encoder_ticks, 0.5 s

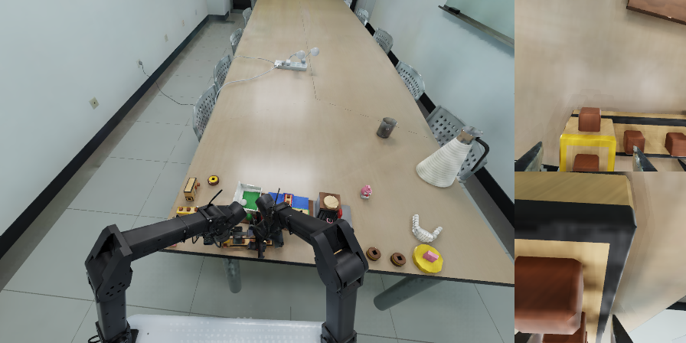R joints 29 111 71 -35 -25 119, 310 -44 16, -2 49 -87, -100 -5 0, 42. L joints -46 111 84 -51 -12 -47, 304 41 46, 26 2 -97, 5 -100 0, 57. Camera -64 -69 820, 67 0 -74, 2 -100 2
2377,3307,2854,1653,1758,3405,42,1526,3309,2998,1462,1907,1512,57

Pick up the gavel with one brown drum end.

2378,3311,2850,1648,1770,3406,0,1526,3307,2999,1464,1906,1515,0
